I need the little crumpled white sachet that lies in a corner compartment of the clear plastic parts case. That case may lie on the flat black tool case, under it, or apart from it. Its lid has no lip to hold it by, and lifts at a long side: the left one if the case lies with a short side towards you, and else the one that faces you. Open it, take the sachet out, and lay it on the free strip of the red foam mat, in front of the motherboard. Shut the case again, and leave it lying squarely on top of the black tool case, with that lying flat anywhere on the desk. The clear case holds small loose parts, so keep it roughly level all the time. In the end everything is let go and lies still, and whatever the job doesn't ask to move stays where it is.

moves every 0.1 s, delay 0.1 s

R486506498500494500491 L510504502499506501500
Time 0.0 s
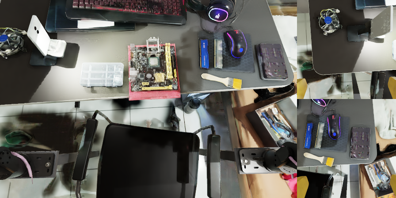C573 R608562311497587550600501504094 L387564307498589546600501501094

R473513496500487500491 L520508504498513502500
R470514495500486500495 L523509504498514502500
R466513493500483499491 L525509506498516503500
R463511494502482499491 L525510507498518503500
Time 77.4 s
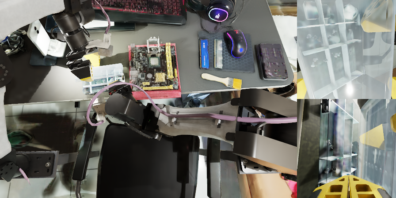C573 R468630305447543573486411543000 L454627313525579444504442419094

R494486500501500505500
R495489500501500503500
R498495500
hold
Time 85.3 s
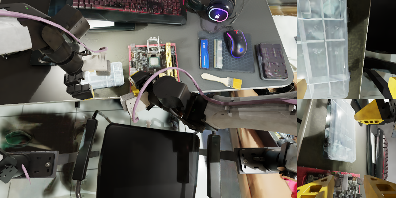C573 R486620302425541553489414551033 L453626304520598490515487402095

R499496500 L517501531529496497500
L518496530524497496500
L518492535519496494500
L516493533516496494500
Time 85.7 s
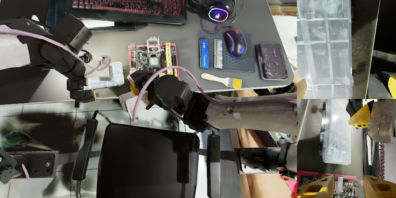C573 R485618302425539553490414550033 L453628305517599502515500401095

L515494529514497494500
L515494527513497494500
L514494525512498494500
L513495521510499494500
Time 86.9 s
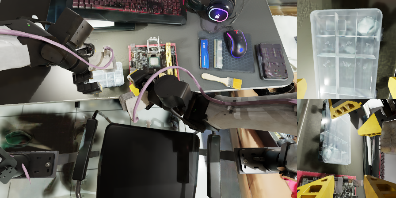C573 R485618302425539553490414550033 L457627312522596516518512402095

hold
L500504499
L500507499
L500510500
L500512501499501500500
L501514502
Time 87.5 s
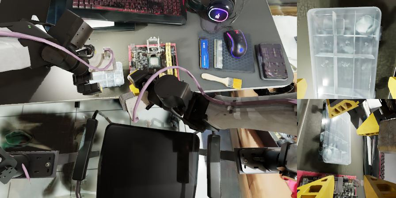C573 R485618302425539553490414550033 L457628312522596516518512402095

L501516502
L500516503
L499515504
L499514505
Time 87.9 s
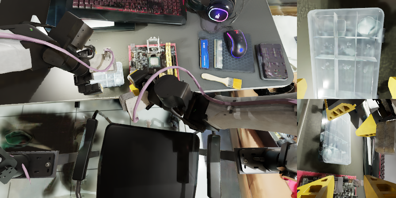C573 R485618302425539553490414550033 L457629313523596517518513403095

L498513506497501501500
L499511507498502501500
L499509509
L500507509
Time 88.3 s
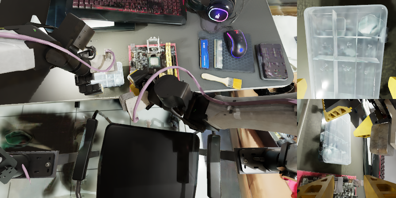C573 R485618302425539553490414550033 L457631313522596516518512402095

L501506508
L502505508497501499500
L502506508495501499500
L502507507494501499500
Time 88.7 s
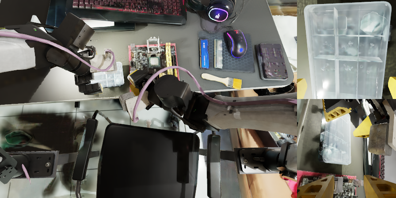C573 R485618302425539553490414550033 L457631314522596516518512402095

L501508504492501499500
L501508502491502499500
L501508502491502498500
L501508502491501498500
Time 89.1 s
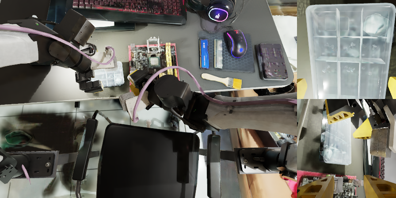C573 R485618302425539553490414550033 L457632315522597511518507402095

L501508502491501498500
L501507502493501499500
L501506502495502499500
L501506502496502499500
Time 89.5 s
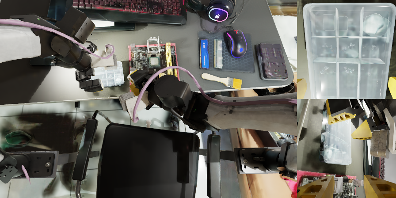C573 R485618302425539553490414550033 L457632315523597507518502402095

L501506502496502499500
L501506502496501499500
L500505502497501499500
L500503501
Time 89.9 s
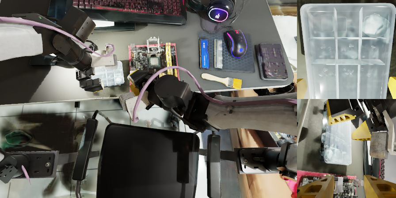C573 R485618302425539553490414550033 L457634315524597503517499402095

hold
hold
hold
L500500501
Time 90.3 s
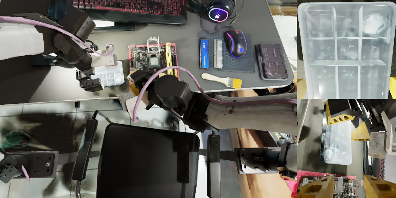C573 R485618302425539553490414550033 L457634315524597503517498401095

hold
L500501501500500500495
L500501501500500500495
L500501501500500500492
L500500500500500500492
L500500500500500500495
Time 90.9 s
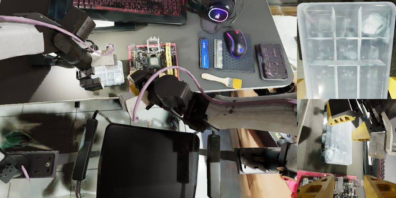C573 R485618302425539553490414550033 L457634315524597503517498401092

L500500500500500500495
L500500500500500500506
hold
L500499500497500500500
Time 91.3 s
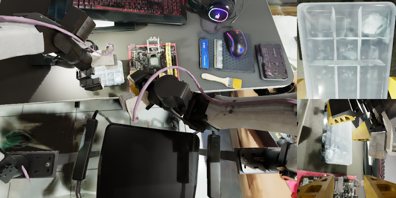C573 R485618302425539553490414550033 L457634315524597503517498401092

L500498500495500499500
L500496499490500499500
L500494495486500498500
L501493493482501497500
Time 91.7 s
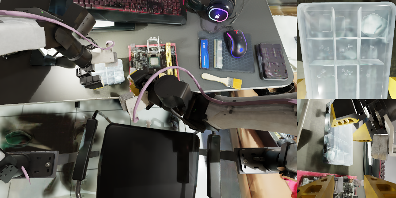C573 R485618302425539553490414550033 L457633317525597497517492402092

L501492489480501497500
L502492486479502497500
L502492484479502496500
L503491483478502496500
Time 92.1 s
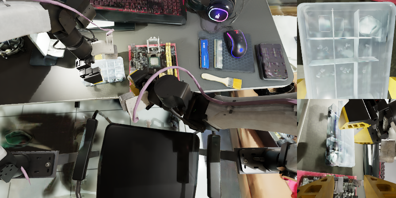C573 R485618302425539553490414550033 L458631319528594483517477404092

L503491482477502496500
L503491481476502496500
L503491480476502496500
L503492479475502496500
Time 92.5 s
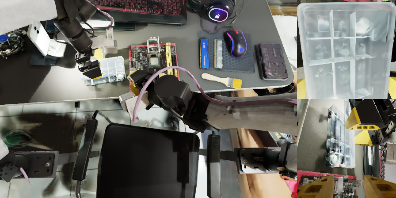C573 R485618302425539553490414550033 L458629320530590468516462409092

L503492479475502496500
L503493478479502496500
L502495477484502497500
L502497478488502498500
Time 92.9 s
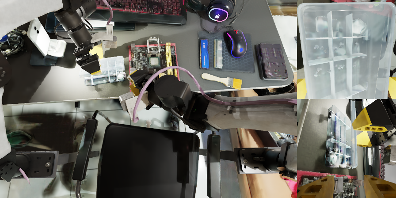C573 R485618302425539553490414550033 L459628320533584456514450415092

L502497479489501499500
L502498482490501500500
L502498482491501500500
L501498485493500500500
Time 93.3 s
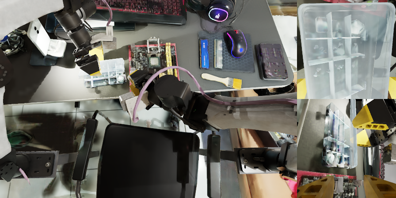C573 R485618302425539553490414550033 L459628318534581452513446417092

L501499489495500501500
L500500492497500501500
L499500495
L498501497
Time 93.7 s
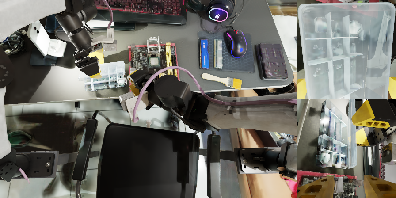C573 R485618302425539553490414550033 L459627315534579449512442419092

L498501499
L498501500
L498501500
L498501500
L498501500
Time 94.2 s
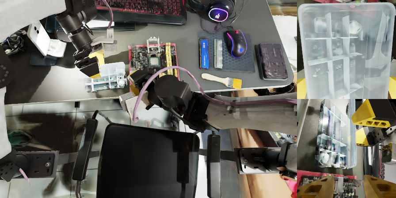C573 R485618302425539553490414550033 L460627315534578448512441420092

L498501501
L498501502
L498501502
L498501502
R494501505498500500500 L498501502
R489502509496500499500 L498501502
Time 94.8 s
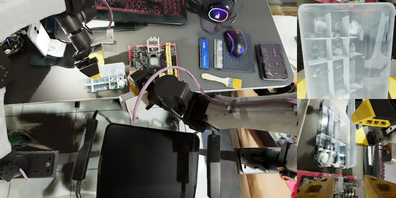C573 R485619302425540553490414550033 L459627314535578448512441420092

R484501514494500499500 L498501502
R481498515493500500500 L498501502
R481498513493500501500 L499501502
R483501510494500501500 L499501502
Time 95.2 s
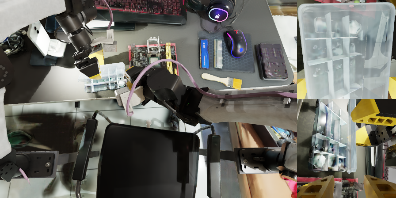C573 R481620307426543552489416553033 L459627314534578448512441420092

R488503505495499501500 L499501502
R489503504496499501500
R489500505497500501500
R487497506498500502500
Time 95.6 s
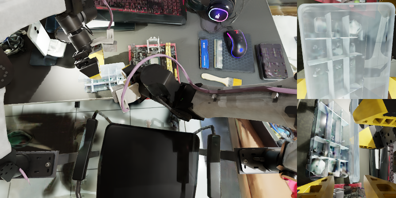C573 R479623309427546550487418556033 L459627314534578448512441420092

R487496507498500503500
R488497506498500503500
R488498507498500502500
R490497506
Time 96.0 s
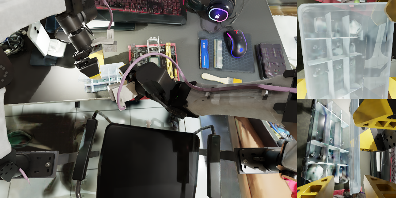C573 R476624310427546550487418556033 L459627314534578448512442420092

R492495504
R494494503499500503500
R494494502499500503500
R494494502499500503500
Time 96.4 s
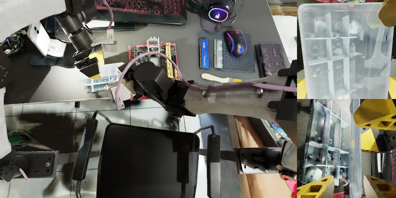C573 R475625311427546550487418556033 L459627314534578448512442420092

R495493502
R497495501
R499498501
hold
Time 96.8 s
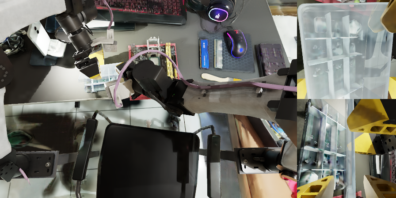C573 R474623311426545550489419557033 L459627314534578448512442420092

hold
R500499500500500500494
R500498501500500500494
R500498500500500500488
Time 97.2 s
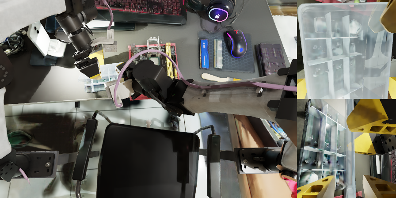C573 R474623311425545549489419557028 L459627314534578448512442420092

R500499500500500500488
R500500500500500500488
R500499500500500500490
R500499500500500500491
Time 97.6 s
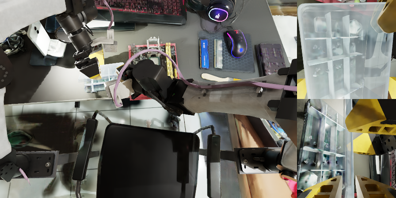C573 R474623311425545549489419557011 L459627314534579448512442420092

R500499500500500500494
R500499500500500500494
R500499500500500500495
R500499500500500500495
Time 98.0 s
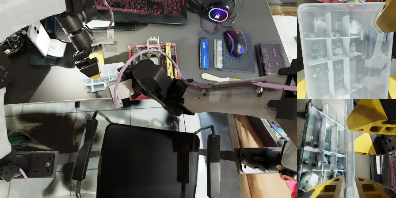C573 R474623311425545549489419558010 L459627314534579448512442420092

R500499500500500500504
hold
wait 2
L501500500500500500514
hold
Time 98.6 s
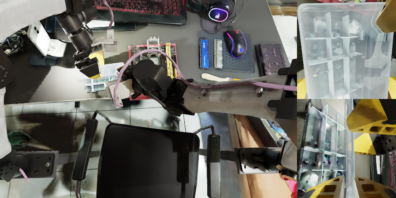C573 R474623311425545549489419558010 L459627314534579448513442420092

hold
hold
L502499500
L502499500
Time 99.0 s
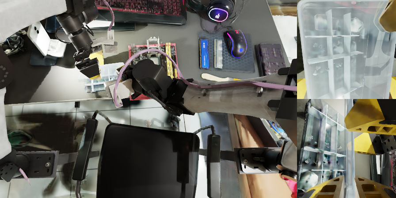C573 R474623311425545549489419558010 L459628314532580448514442420094

L502499500
L502499500
L502497502
L501495503
L501491505
L500489505500500498500
R500500498 L498485505
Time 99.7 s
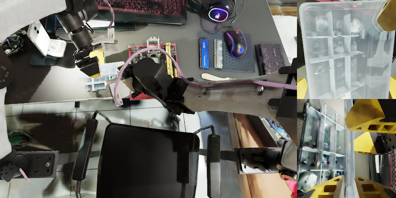C573 R475623313426545550490419558009 L460626317532581451512445417094

R499500497 L497482504499498498500
R499500497 L497485502498497498500
R499501496 L497489496496498499500
R499501497 L500491491494499499500
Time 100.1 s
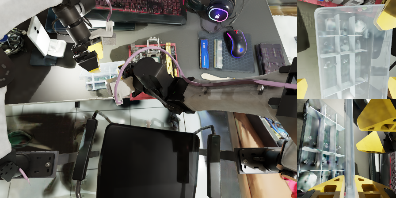C573 R475623313426545551490419558009 L458624320533583454512448415094

R499501497 L502491490494499499500
R499500497 L502491490494499499500
R499500497 L502492489494499499500
R499501497 L502492490494499499500
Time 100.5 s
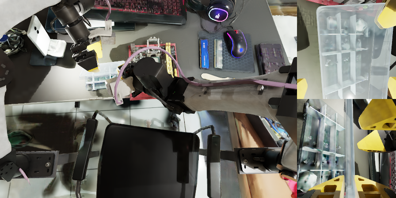C573 R475623313426545550490419558009 L458624320533582454512448416094

R499501497 L502493492495499499500
L502494494496499498500
L501496494496499499500
L500497494496499500500
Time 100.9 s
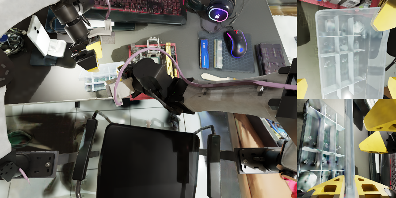C573 R474623312426545550490419558009 L459622320534581453512447416094

L499498494497500500500
L498499494497500501500
L498499495497500501500
L498499495
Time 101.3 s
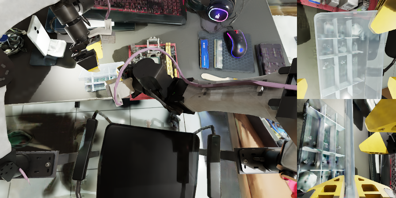C573 R474623312426545550490419558009 L459622319535581453512446417094

L498499495
L497499495
L497499495497500502500
L497499495
L498499495
L490491494506499502494
L482482493514498501494
R501499502497500499500 L477475493523498500490
R500497503494500499500 L480468511537498497493
R501494507489501498500 L485473523546498495491
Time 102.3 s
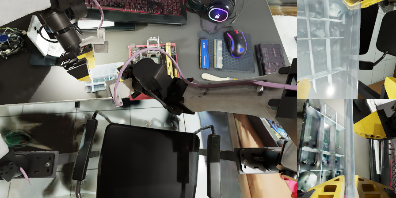C573 R474623312425545549489419558009 L451616307532581451515445418083

R500492510483501497500 L489483529548498494494
R500491511479501497500 L493495534546498494492
R501490513476501496500 L496500540545497493495
R503491514474502496500 L501506547542497493494
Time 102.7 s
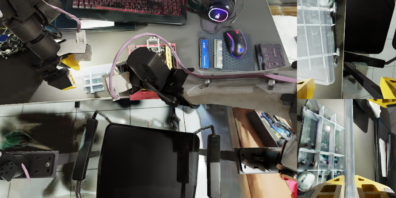C573 R472620313426555540485430570009 L445612301533590472513466407074

R503491514474503496500 L504508551539497493500
R502496511480503498500 L508503553534498493500
R500499512483503499500 L509502552529498494490
R498500513485504500500 L509500550526498495490
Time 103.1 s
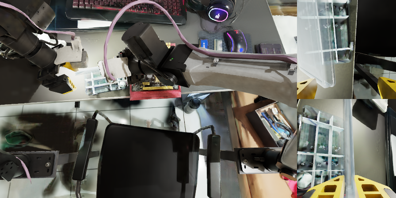C573 R473617315429565527482446583009 L443617303535592485513479403066

R497500514486503500500 L508500548524498495495
R498500513489504500500 L508500544522498495500
R498501513490504500500 L507501543521498496492
R498500514489503500500 L507503543520499496492
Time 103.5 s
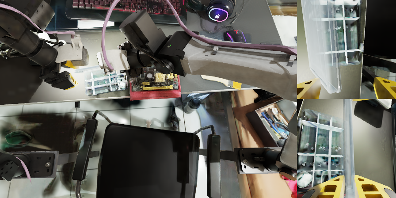C573 R473616317431569520482456588009 L444617306536593489514483402058

R498501514490503500500 L507503542519499496495
R499501513493504501500 L508502541519499496492
R500502512496504501500 L508500541518499496492
R499502511498504501500 L508499538518499496500
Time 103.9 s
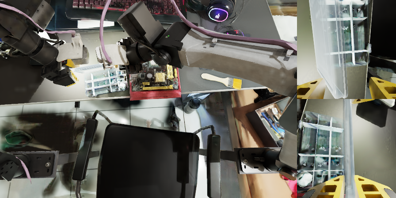C573 R473616317431571515481463591009 L443619308536593491515485402047

R499502512498504501500 L509498537518499496500
R499502512499504501500 L509497537518499496500
R499502512499504501500 L509496537518499496500
R499502511500504501500 L509496536518500496500
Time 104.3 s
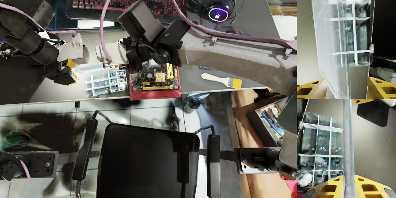C573 R472616318431571513481465592009 L443619309536593491515485402047

R500501510501504501500 L509496535517500496500
R501500508502503500500 L509496533517500496500
R501500506502502500500 L509496531516500496500
R500500505 L509496529514500496500
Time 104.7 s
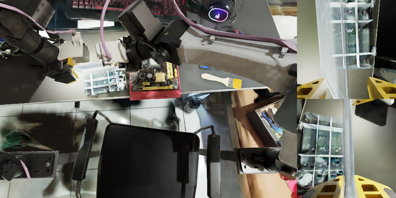C573 R472617319431571514484466593009 L443619311536593495515489402047

R500500503 L508496525512500496500
L506496521511500497500
L506497517509500497500
R500499498 L504497513507500498500
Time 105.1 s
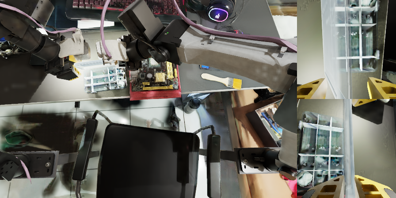C573 R472617320431571516485465592009 L444619315538593501515495401047

R500499498 L503498509505500499500
R500500498 L501499505
R500500498
hold
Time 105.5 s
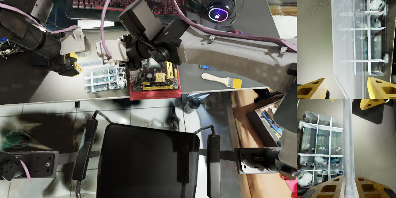C573 R472617320431571516485465592009 L445619318539592505515499401047

hold
hold
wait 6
R500500499500500500490 L500499501499500500494
L500499503499500500494
